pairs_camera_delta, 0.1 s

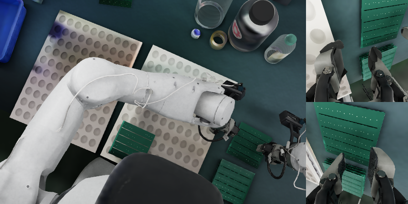R 349 154 1200, -33 0 94, 86 42 30, 35. L 228 87 1180, 34 31 89, 81 38 -44, 36. Camera 1255, 0 -15 -99

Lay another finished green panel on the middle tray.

R: position x=+3 y=+1 z=+0 rotation rx=+0.2 ry=+0.1 rz=+3.6 grip=-1 | L: position x=+13 y=+8 z=+8 rotation rx=-0.5 ry=-0.3 rz=-0.3 grip=-1
